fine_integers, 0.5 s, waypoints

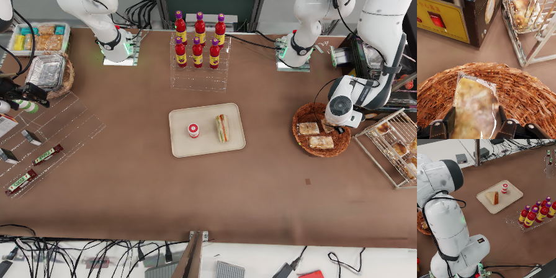R 442 138 73, -19 47 -86, 93 36 -1, 59. Camera 878 -488 1042, -32 0 -95, -4 100 1
44236,13832,7344,-15142,-22043,-3987,5873

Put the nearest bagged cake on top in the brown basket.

44304,13918,5326,-15372,-21995,-4132,1932
